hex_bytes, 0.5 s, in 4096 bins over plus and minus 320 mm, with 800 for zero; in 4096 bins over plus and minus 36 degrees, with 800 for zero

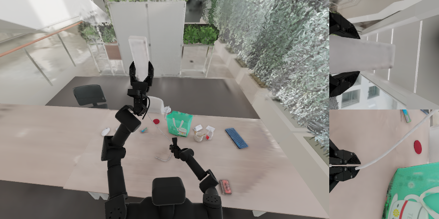R 72 1250 665, -18 73 66, 98 8 18, 5. L -119 284 624, 4 -71 71, 99 -5 -11, 76. Camera 1299, -1 71 70, 100 1 0

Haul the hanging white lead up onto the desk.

7858E271FA077324DBFFF6CF5366559DB5F29247E1
